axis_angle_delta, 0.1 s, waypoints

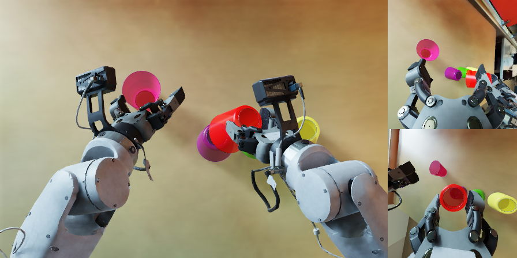R 439 -107 195, 58 45 -67, 22 -89 -41, 62. L 490 51 195, 69 -37 -62, 6 -83 56, 107. Camera 226 -5 1174, 21 -1 -98, -5 -100 0

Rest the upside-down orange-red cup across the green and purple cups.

right position: 0.1 0.2 -1.0; rotation: -0.93 -0.27 0.25 23.1; gripper: 2.5
left position: 2.8 2.4 -6.1; rotation: 0.99 -0.06 -0.08 25.0; gripper: 10.8
